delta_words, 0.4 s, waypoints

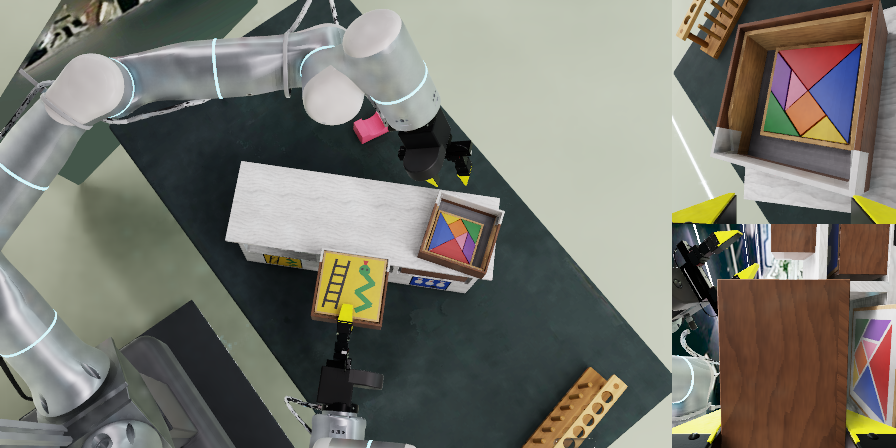R 18 1348 226, 14 0 99, 1 100 0, 46. L 215 1278 475, 44 84 -33, -86 50 13, 50. Camera 1533, 0 96 29, 100 0 0

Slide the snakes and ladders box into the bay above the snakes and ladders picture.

R left 144 down 57 near 11 tipleft 1 close 46 L right 0 close 1
